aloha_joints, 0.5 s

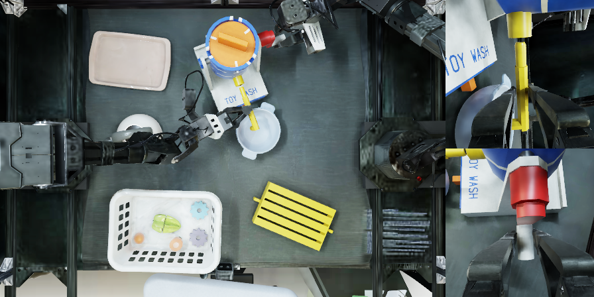R joints -59 15 15 48 59 -102, 287 -126 109, -21 61 -76, 94 34 1, 17. L joints 2 25 33 -41 -51 -62, 116 -53 93, 52 -82 -23, 2 -26 96, 13. Camera 8 16 870, 1 -1 -100, 0 -100 1
[0.030, 0.443, 0.571, -0.708, -0.885, -1.077, 0.23, -1.023, 0.259, 0.261, 0.829, 1.028, -1.784, 0.29]

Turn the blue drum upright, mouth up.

[0.053, 0.412, 0.586, -0.681, -0.846, -1.132, 0.00, -1.023, 0.266, 0.262, 0.820, 1.034, -1.784, 0.00]
